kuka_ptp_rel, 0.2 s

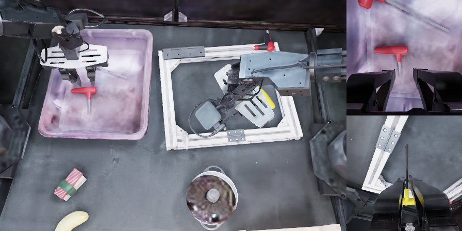R joints -11 -1 25 -10 72 -43, 90 -181 111, 13 -15 -98, 80 60 1, 3. L joints 33 -5 35 0 58 -64, 153 222 92, 1 -1 -100, 10 -99 1, 26. Camera -232 -25 778, 40 2 -92, 5 -100 0

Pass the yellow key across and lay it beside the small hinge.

R: PTP_REL {A1 -0.35, A2 -3.10, A3 4.02, A4 1.32, A5 -0.10, A6 7.23}
R: GRIP(0.0)
L: PTP_REL {A1 0.09, A2 0.52, A3 1.74, A4 0.09, A5 -2.50, A6 -0.02}
L: GRIP(26.9)
